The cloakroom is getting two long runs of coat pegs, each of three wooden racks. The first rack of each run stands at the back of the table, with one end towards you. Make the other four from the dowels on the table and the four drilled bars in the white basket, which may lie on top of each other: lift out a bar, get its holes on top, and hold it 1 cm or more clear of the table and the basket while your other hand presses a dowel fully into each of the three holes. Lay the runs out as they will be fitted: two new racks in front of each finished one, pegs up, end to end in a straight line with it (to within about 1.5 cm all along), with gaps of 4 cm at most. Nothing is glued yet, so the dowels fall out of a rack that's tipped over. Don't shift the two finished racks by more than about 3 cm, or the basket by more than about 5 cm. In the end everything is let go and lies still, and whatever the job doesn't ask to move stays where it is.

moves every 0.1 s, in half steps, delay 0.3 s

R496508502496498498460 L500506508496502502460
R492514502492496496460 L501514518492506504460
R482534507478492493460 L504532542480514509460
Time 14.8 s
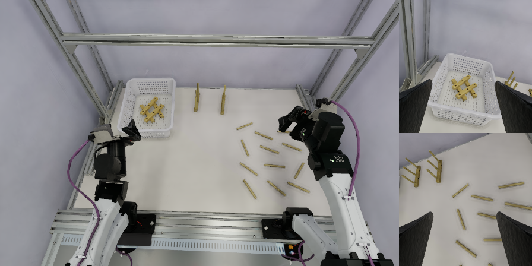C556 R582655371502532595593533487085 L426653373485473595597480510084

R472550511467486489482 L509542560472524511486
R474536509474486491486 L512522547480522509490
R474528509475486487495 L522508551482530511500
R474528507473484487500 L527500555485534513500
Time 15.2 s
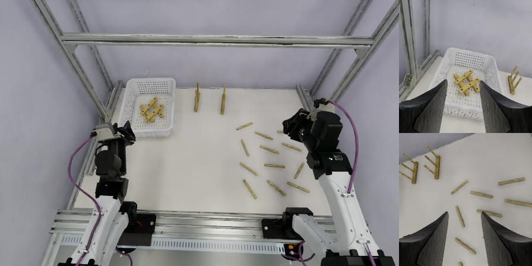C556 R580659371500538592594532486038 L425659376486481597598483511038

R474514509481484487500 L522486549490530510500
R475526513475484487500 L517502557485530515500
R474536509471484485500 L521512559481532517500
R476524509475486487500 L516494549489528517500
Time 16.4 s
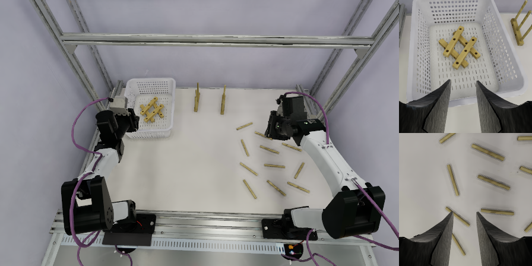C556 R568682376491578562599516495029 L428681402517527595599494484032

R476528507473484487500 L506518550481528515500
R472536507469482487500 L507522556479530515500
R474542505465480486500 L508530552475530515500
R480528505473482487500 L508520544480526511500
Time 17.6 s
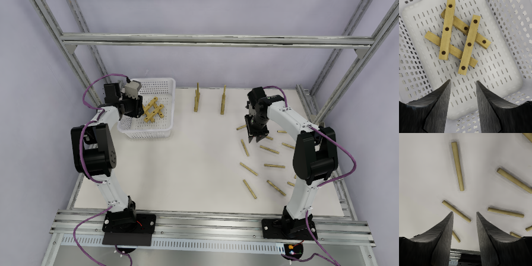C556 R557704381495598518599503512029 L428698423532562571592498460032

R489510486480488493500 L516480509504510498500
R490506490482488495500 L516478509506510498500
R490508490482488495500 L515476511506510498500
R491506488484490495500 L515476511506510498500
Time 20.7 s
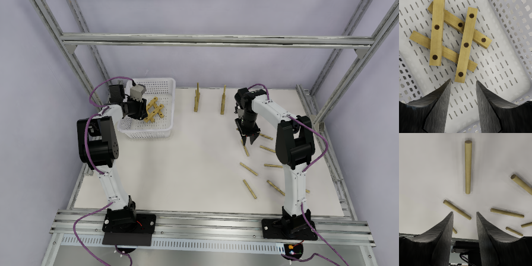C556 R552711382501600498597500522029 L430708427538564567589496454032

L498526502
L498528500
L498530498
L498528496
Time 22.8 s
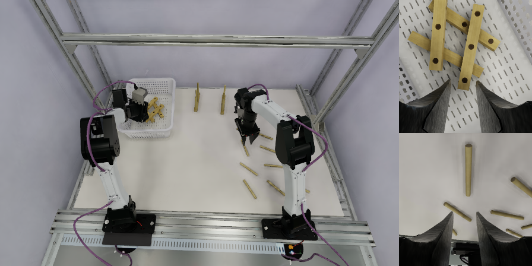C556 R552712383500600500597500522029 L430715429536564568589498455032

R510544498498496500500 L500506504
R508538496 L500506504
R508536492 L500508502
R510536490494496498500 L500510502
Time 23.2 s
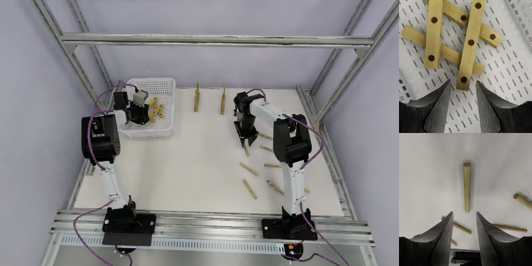C556 R552720385500600500598500522029 L430718428536564568589498455032

R509536486494496498500 L500512500
R509538486494496498500 L500512502
R509530484494498498500 L500508500
R509524486494498498500 L500504502
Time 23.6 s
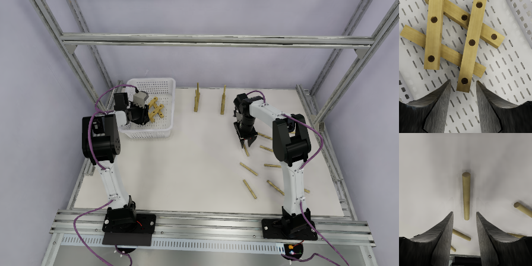C556 R552722386500600501598500522029 L430720429536564568589498455032

R509520486494498498500
R509518486494498498500
R509516484494498498500
R509516484494498498500
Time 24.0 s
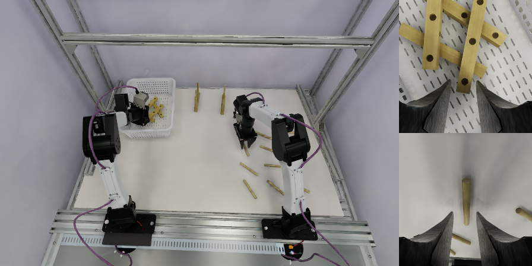C556 R552725386500600501597500522029 L429721429536564568589498455032

R507516484494498498500
R506510490
R502504496
hold
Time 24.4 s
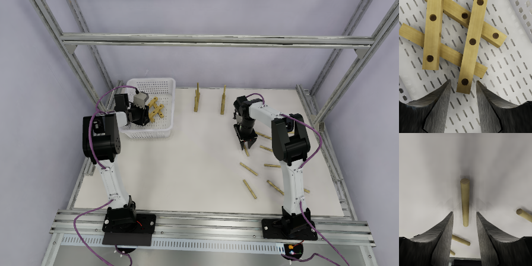C556 R553726384500600499597500523029 L429721429536564568589498455032

hold
hold
R500498500500500500472 L500498500500500500468
R500498500500500500472 L500498500500500500468
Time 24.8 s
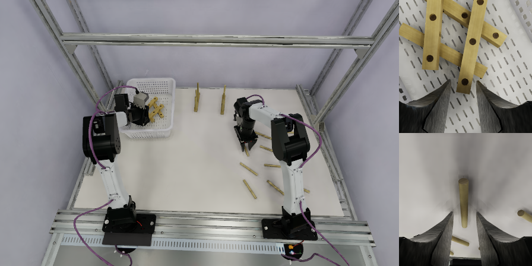C556 R553727384501600498597500523029 L429721429536564568589498455032

R500498500500500500482 L500498500500500500480
R500500500500500500493 L500498500500500500483
R500498500500500500493 L500498500500500500484
R500498500500500500493 L500498500500500500484
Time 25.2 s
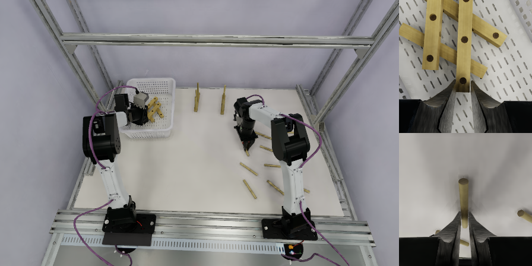C556 R553727384501600498597500523008 L429721429536564568589498455017

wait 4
R498484502 L500486500
R498470502 L500474500
R496434502504498504493 L500438500
R494400506508498508493 L500404500
R486374511521496519493 L500362500
R481358515533494530493 L500326502
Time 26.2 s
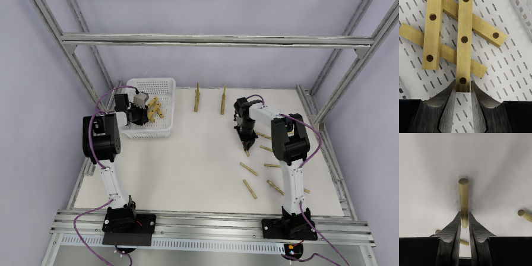C556 R553726383501600497597500523008 L429721428536564568589498455017

R483380513531494527493 L500350502508500502490
R482396507531492531493 L500354496
R478418505530490533493 L501366486
R474424501532488539493 L521366469496506500490
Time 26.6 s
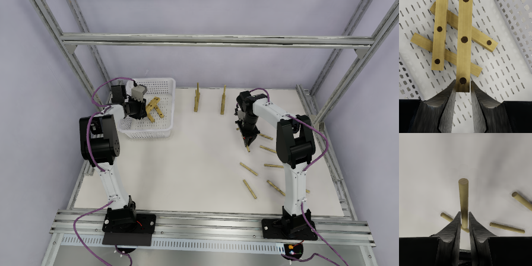C556 R552711384492600506597506525008 L429704431536563568589498455017

R470408509540488542493 L542354456500512500490
R467400520544488542493 L565384437500518500490
R467404524544488540493 L583414428500522500490
R467416522540488536493 L587442426502526500490
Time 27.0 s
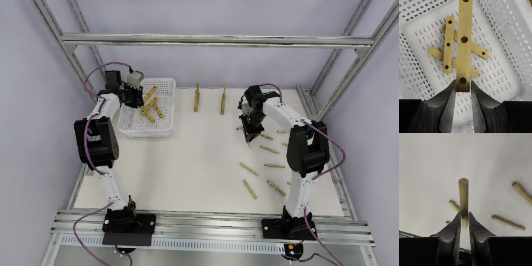C556 R551703383479597515594516529008 L430688431536564568589498454017

R469426517536488534493 L585462428502526500490
R471426515536488534493 L583478424500526500490
R471418517538488534493 L583480426500526500490
R469414517540488534493 L585482428502526498490
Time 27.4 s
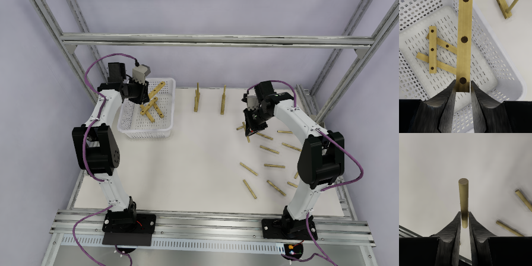C556 R549693384464589528590526535008 L443679423543564564584499446017

R467412518540488536493 L585482428504526498490
R465416516540488536493 L581486430506526498490
R465418516540488536493 L581486434508526498490
R463418518540488534493 L581486440510526498490
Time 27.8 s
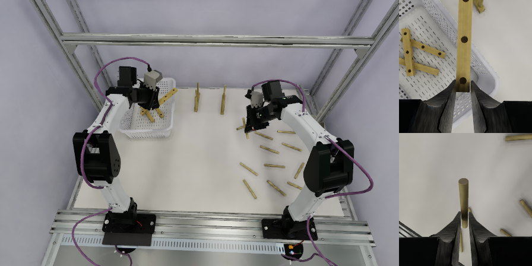C556 R547687385453581536586532540008 L454679414548565558578498438017

R461416518540488536493 L580486444510526498490
R457414518540490536493 L580486446512524495490
R457414516540490538493 L578488446512524495490
R457416516538492538493 L570488451512520495490
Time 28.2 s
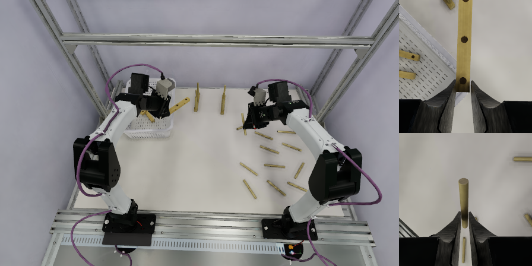C556 R543680386441567544579537550008 L468681403556566550569497428017

R451410516542490542493 L566484455512518495490
R445406517546488546493 L562484459510516496490
R437400517550486548493 L547484468510512496490
R431394517554486550493 L533484476508508496490
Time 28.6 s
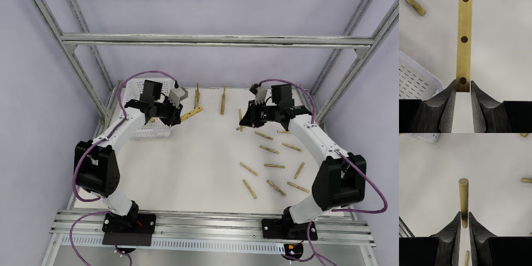C556 R540675387432555549573540555008 L479683396561566544560497420017

R425390523556486551493 L516482489508502496490
R417390526557486553493 L506480496508500498490
R416404538552488548493 L502478498508498498490
R420424548544490540493 L500478498508498498490
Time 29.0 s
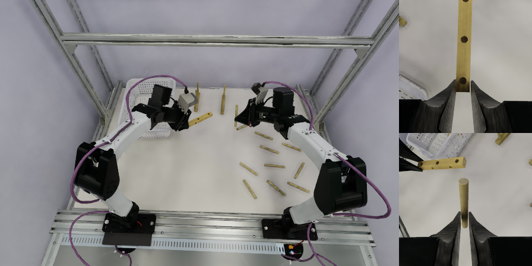C556 R533671390422532555563544564008 L487684390565565539553497416017

R440448539531494529493 L500478498508498496490
R452460534523498523493 L500478498506498496490
R461454532523500519493 L500480498506498496490
R463454532521502517493 L500486500
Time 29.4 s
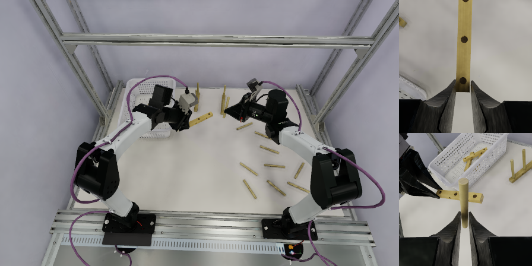C556 R522666396417510554553542574008 L487684391565565540554498416017

R465460532519502515493
R469452529519502515493 L500504500
R473444527521502515493 L500508498
R475442525519502513493 L500506498
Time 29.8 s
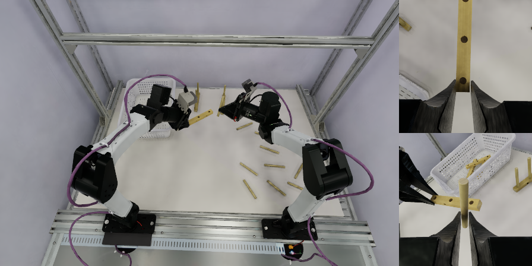C556 R518668399416505554551543575008 L487680390566562543554500416017

R473446523519500513493 L500504500
R473450521517500511493
R475454519517500511493
R479454515515500511493
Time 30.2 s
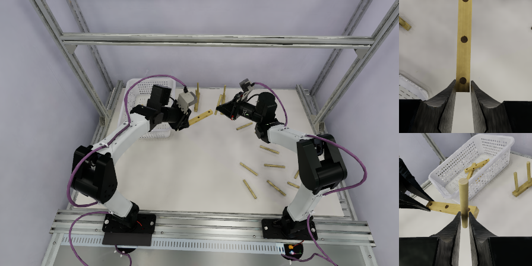C556 R517668402417502555551542575008 L487681390566562542555500416017

R482450511515500511493
R484446509515500511493
R484446507514500509493
R484448507514500509493
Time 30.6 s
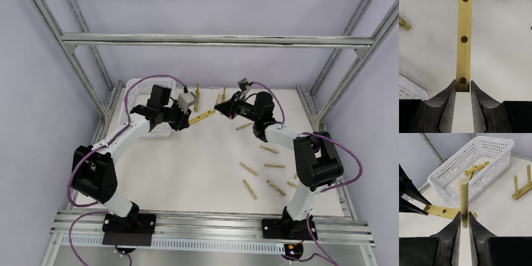C556 R515669404417501555550542576008 L487681390566562542555500416017

R484448507514500509493
R486454505512500507493
R492472502508500506493
R498490502
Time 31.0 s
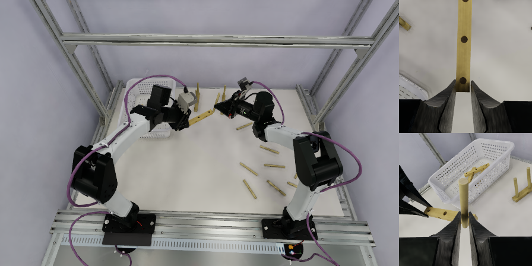C556 R514666404417498555550541577008 L487681390566562542555500416017

hold
R502504500
R502506500
R502506500
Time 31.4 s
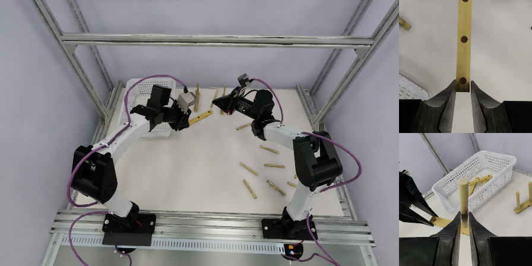C556 R513662405417493555549538579008 L487681390566562542555500416017

R502506500
R502506500
R502506500
R502506500
R502506500
R502506500
R496512500496502496493
R490520502494506494493
R486526503494508492493
R482528503494510490493
R484528503496510490493
R490530502495508488493
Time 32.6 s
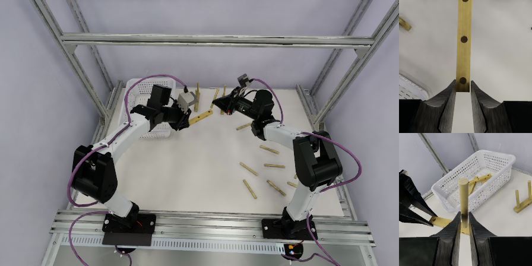C556 R513663405418495557550540577008 L487681390566562543555500416017

R494528504497508488493
R496530502497506488493
R496522500498504490493
R494522498498504490493
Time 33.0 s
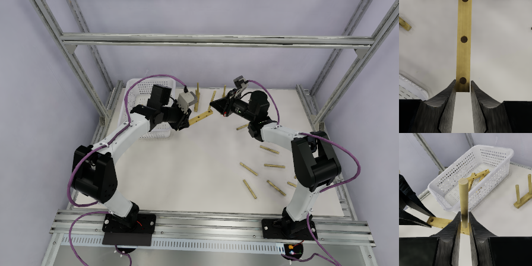C556 R511666405420500559554541573008 L487681390566562543555500416017

R494522498498504490493
R494522498500504490493
R496520498500502490493
R498516500502502492493
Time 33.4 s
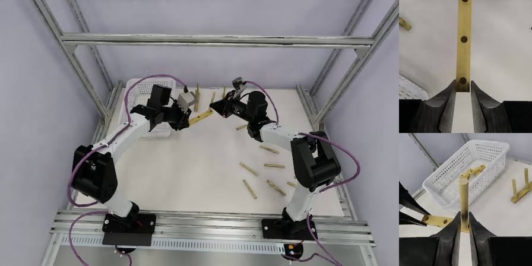C556 R510668406421503561557541571008 L487681390566562542555500416017

R498512498502500494493
R496510498
R496510498
R496510498
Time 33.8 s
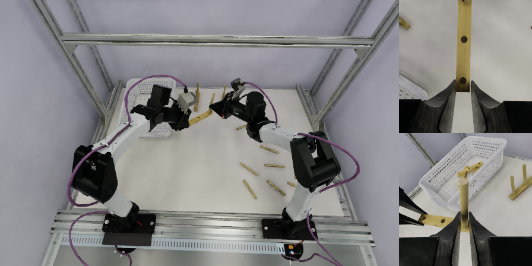C556 R510670406422506562559540570008 L487681390565563542555499416017

R496510498
R498508498
R498506498 L502496502
R500506498 L502496502
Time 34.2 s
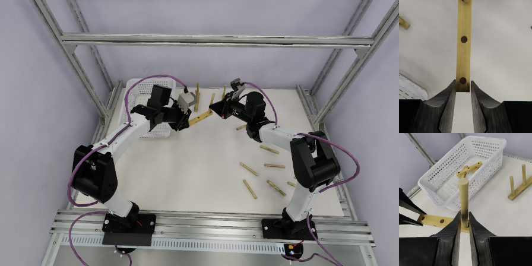C556 R510670406422506562559539571008 L487681390565563542555499416017

R500506498 L502496502
R500506498 L502496502
R500506498 L502496502
R500506498 L502496502
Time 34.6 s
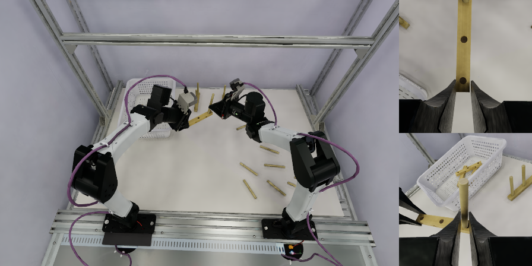C556 R510671406422506562559538571008 L487682390565563542555499416017

R500506498 L502496502
R500504498 L502496502
R500504498 L502496502
R500504498 L502498502
R500504500500502498493 L500498502
R500504502502502496493 L500496502
R500504502506502494493 L500496502
R502504504510502492493
R504504504512502489493
R506506506511500487493
R502504500519496483493
R498504494525490479493
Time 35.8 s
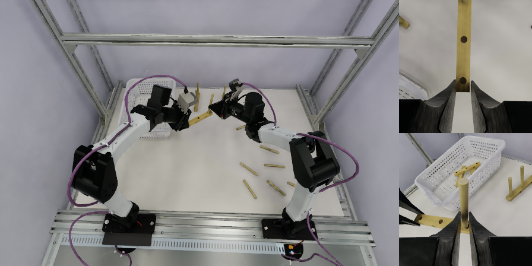C556 R509671406422506563561534572008 L487682390565563542555499416017

R496504490533484476493
R493504486535480474493
R491504482537476474493
R491504480537474474493
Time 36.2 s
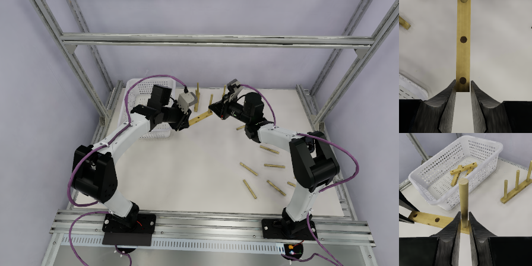C556 R509671406421506561561523576008 L487681390565563542555499416017

R491504482527480481493
R493502486517484487493
R496502490508490494493
R498502490504492496493
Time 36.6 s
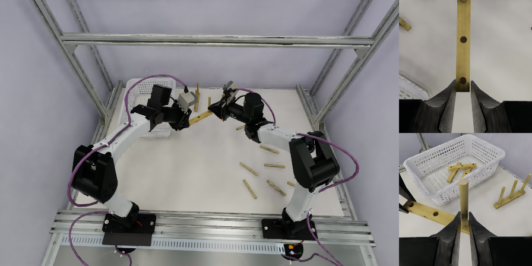C556 R508671404417506555555503583008 L487681390566562542555500416017

R498502492502494498493
R498502492
R498502492
R498502492
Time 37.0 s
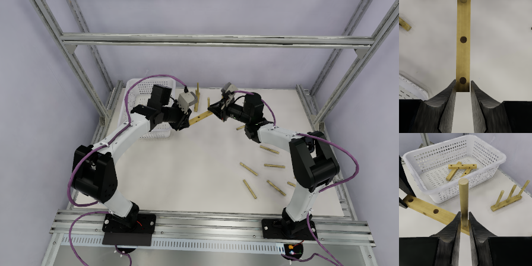C556 R508671404416506553553498585008 L487681390566562542555500416017

R498502494
R498502494
R498500494
R500500496
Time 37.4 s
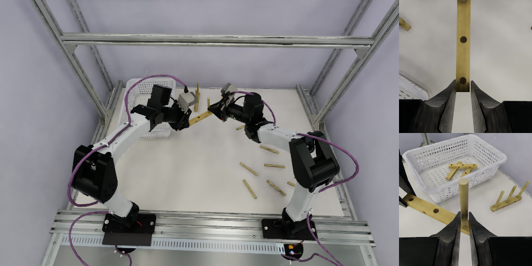C556 R508671404415506553553497585008 L487681390566563542554499416017

hold
hold
hold
hold
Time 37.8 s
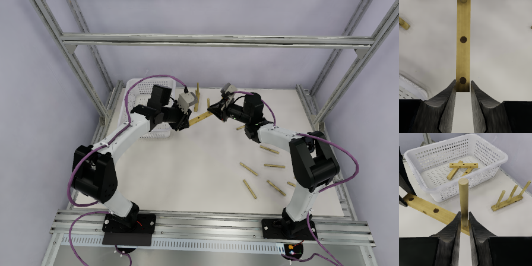C556 R508672403415507552552497585008 L487681390566563542554499416017

R500498498498500500519
R500498498498500500519
R500498500500500500517
R502490508 L500506498
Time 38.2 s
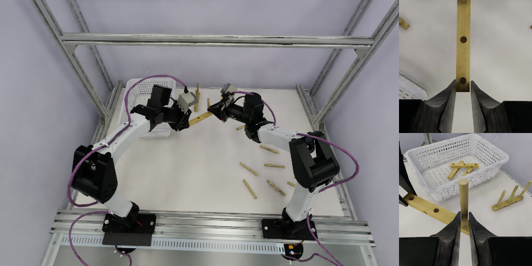C556 R508672403415507551551497586009 L487681390566563542554499416017

R502488510504504502500 L498508498
R502488510504504502500 L498508498
R502488508504504502500 L498508498
R502488508504504502500 L500508498
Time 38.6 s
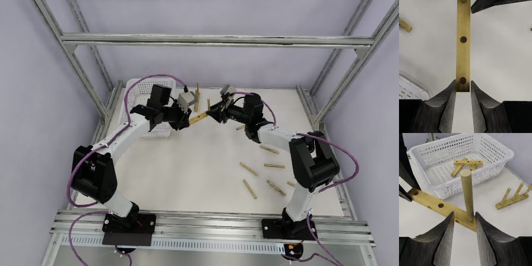C556 R507673402413508549549499587026 L487680390566562543554500416017

R502488508504504502500 L500508498
R510488504504504502500 L498508498
R518488497 L498508498
R543484480 L498508498
R566478465 L500508498
R561472467 L498506498
R564474461500500494500 L498506500
R558494451491498482500 L498506500
R556516445485498479500 L500504500
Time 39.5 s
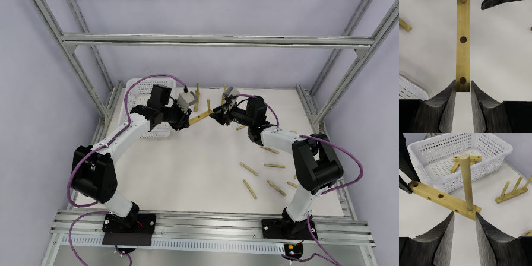C556 R514673399415509552552499585026 L487680390566562543554500416017

R551534442478498467500 L500506498
R550552446474500461500 L500504498
R549570444466500454500 L498504500
R552568446466502450500 L500504500
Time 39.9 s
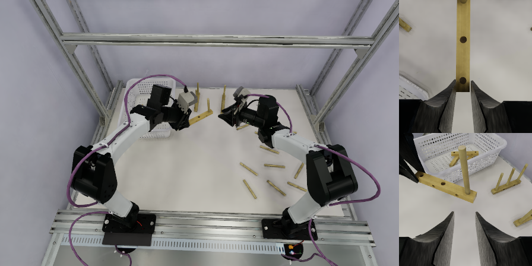C556 R521671394416515553553499585026 L487680390566562543554500416017

R556556449468504447500 L498504500
R556548449472504447500 L500504498
R560546447472504447500 L498504500
R557550443470502447500 L500504498
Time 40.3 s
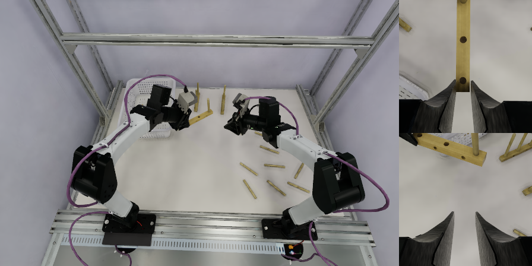C556 R527682386423541548554505584026 L487680390566562543554500416017

R553550439470500447500 L498504500
R553548441470498447500 L500504500
R553554441468498447500 L500504500
R555560441465500446500
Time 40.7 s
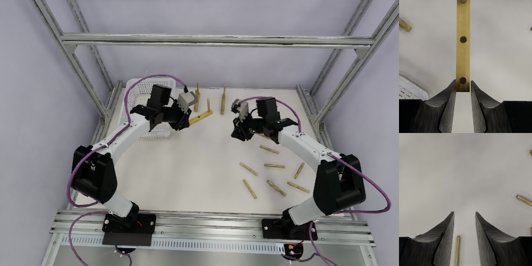C556 R535689380436565542558505581026 L487680390566562543554500416017

R557568441463500446500
R557568439461500446500
R557564443464500448500
R556558445466500450500
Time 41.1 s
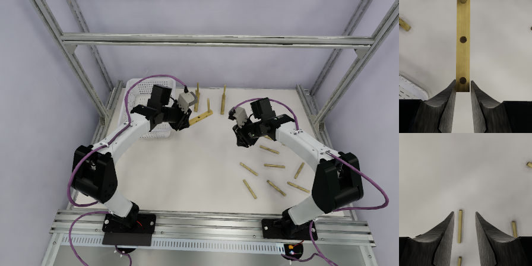C556 R540696373451581533560504580026 L487681390566562542554500416017

R544538458474498461500
R540530462476500465500
R535524468479500469500
R533524470479500471500
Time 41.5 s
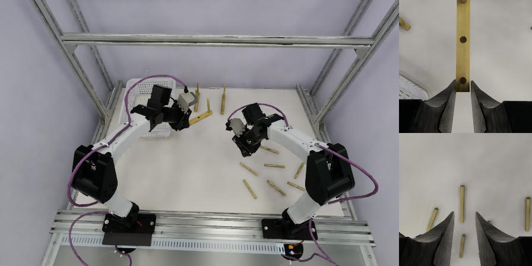C556 R547706366472594518562503578026 L487681390566562542554499416017

R527520473481500475500
R523516473483500479500
R519510477485500483500
R517508477487500483500
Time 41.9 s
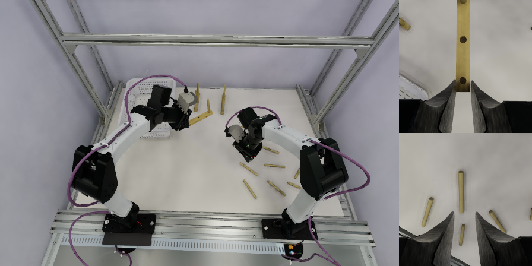C556 R551711362485598510562501578026 L487681390566563542554500416017

R517510477485502485500
R517508477487502485500
R515508477485500487500
R515508479485500487500
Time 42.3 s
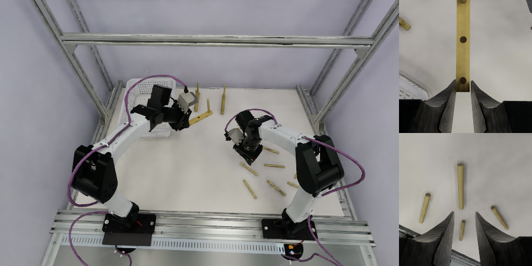C556 R554714360493600505563500578026 L487681390566563542554500416017

R513506479487500489500
R511500483490500490500
R507496486492500492500
R507494486492498494500
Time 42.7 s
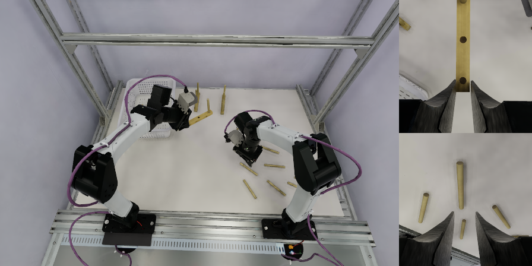C556 R555716359497600502564500577026 L487681390566563542554500416017

R505494486492498494500
R505494486492498494500
R505496488492498494500
R504498492494498496500
